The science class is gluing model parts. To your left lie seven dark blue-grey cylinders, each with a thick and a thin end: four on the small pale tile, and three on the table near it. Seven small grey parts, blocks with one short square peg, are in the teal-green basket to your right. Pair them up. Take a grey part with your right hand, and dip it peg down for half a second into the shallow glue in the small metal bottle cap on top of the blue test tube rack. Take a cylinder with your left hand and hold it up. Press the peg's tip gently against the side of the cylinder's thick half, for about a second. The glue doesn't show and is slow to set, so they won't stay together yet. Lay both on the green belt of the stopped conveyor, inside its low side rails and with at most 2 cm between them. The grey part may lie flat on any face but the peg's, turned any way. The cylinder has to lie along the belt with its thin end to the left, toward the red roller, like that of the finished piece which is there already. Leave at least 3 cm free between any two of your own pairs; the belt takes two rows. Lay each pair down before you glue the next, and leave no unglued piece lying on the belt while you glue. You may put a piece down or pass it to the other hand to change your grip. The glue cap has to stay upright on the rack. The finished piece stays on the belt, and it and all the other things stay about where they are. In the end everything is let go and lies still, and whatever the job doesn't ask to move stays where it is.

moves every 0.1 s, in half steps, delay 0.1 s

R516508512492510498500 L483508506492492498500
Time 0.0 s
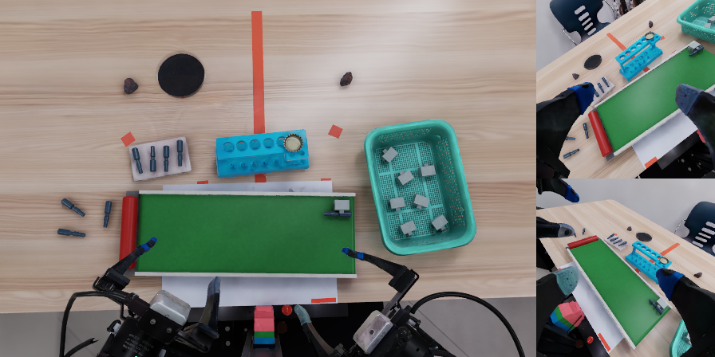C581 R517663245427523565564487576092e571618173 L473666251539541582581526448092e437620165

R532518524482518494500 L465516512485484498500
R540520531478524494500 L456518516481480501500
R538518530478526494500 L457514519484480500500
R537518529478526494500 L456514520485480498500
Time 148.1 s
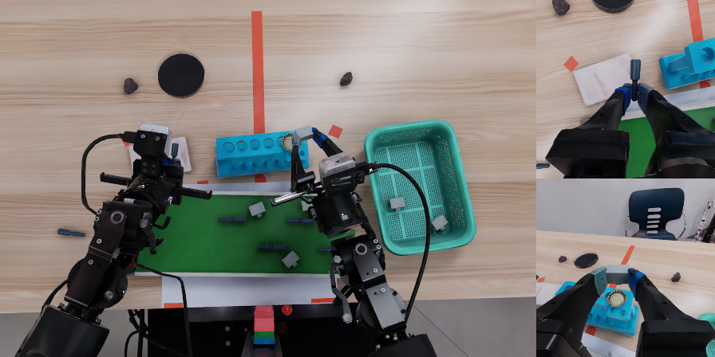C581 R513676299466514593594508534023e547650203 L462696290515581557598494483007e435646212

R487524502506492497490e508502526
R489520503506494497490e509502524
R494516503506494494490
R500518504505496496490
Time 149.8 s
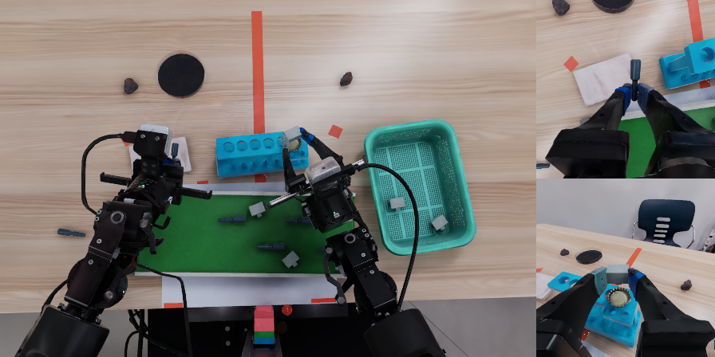C581 R510683300458506591591500542023e548651211 L462696290515581557598494483007e435646212

R501528498
R499522497
R500518500
R500516500
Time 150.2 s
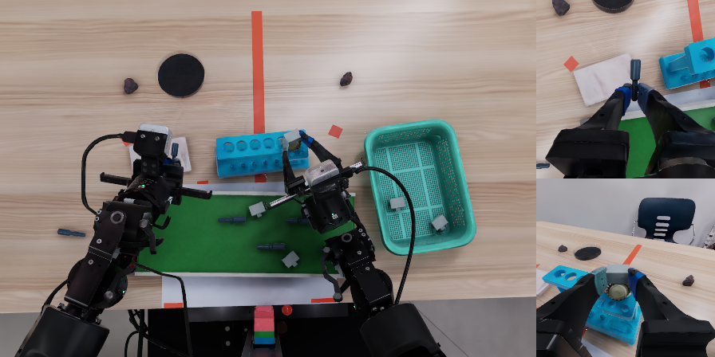C581 R510687300458506591591500542023e546651213 L462696290515581557598494483007e435646212

R500516500
R498512499
R499510497
R502508497
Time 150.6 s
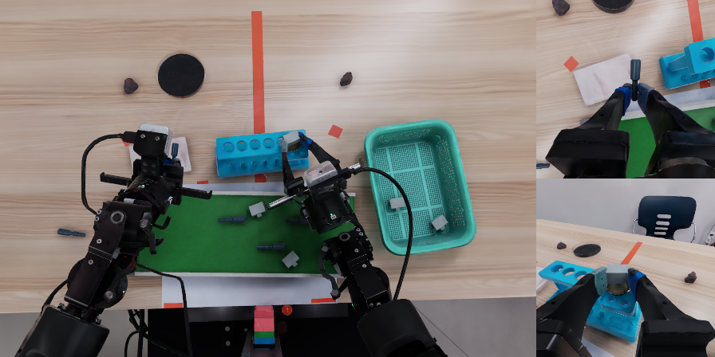C581 R509690300458507591591500542023e545651215 L462696290515581557598494483007e435646212

R502508497
R501504498
hold
hold
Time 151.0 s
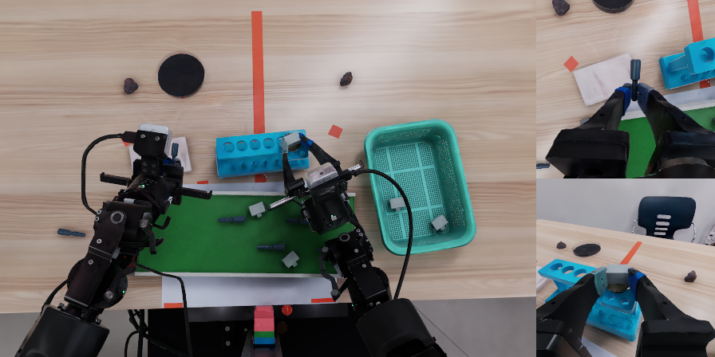C581 R510690300458506591591500542023e545651215 L462696290515581557598494483007e434646212

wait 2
R501496498 L508494495511510497494
R501488498 L517486491519518495494
R501472498 L520490482519520495494
R505466499 L524488484522520494494
R499464497489498498490 L523490481522522494494
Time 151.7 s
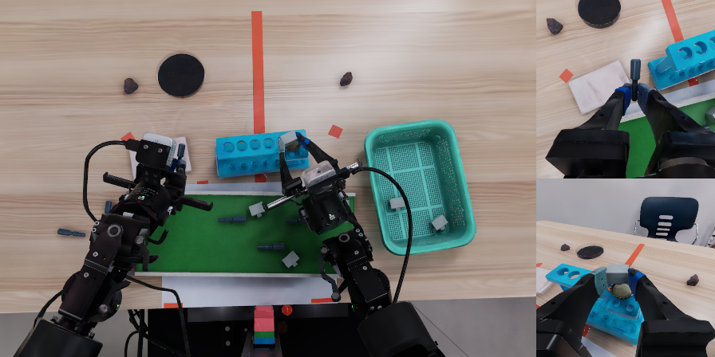C581 R508687299457507590590500543023e546651213 L466693289524572565595494471007e432645208

R496468495476496497490 L524492479521522496494
R488468493470494499490 L524494479519522495494
R486472492469494498490 L528494480519522495494
R483474490468492500490 L524496479521522496494
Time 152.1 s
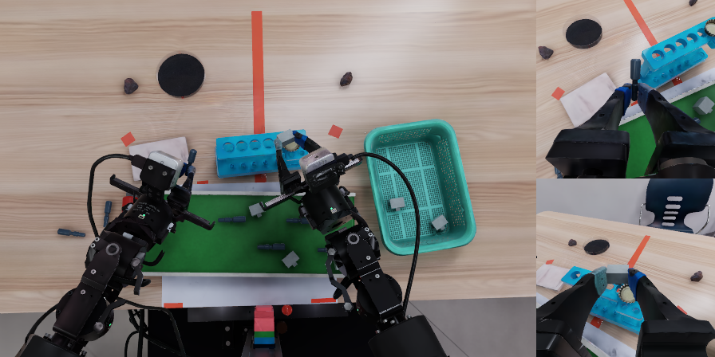C581 R506683298454524586589507546023e549650208 L470689287537559571590496456007e430643204

R483476490468492500490 L525498477519522495494
R483478490467492497490 L522502478518522497494
R482480492467494497490 L524500479519522495494
R481476496468494500490 L522500478519522495494
